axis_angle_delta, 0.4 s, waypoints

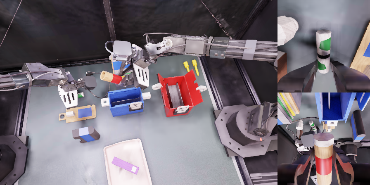R 193 -15 199, -1 72 -70, -100 0 1, 29. L 240 220 16, 11 20 -97, -97 -19 -15, 20. Camera -122 -38 732, 43 -6 -90, -14 -99 0

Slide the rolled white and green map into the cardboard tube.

right position: 0.0 0.0 0.0; gripper: 1.8
left position: -0.2 0.0 0.2; rotation: -0.17 -0.50 -0.85 0.4; gripper: 0.7
